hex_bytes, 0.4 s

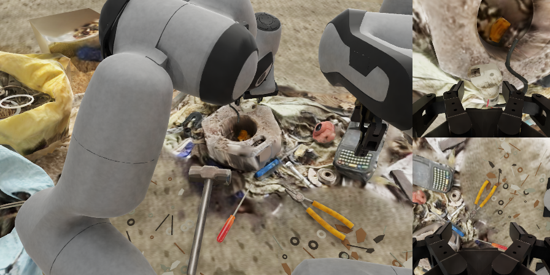R 296 537 488, 1 100 2, -18 2 -98, 85. L 124 757 836, -2 96 27, -99 2 -16, 56. Camera 850, 0 74 67, 100 0 0

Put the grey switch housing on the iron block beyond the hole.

80080080080080080000280480273A80080080056D
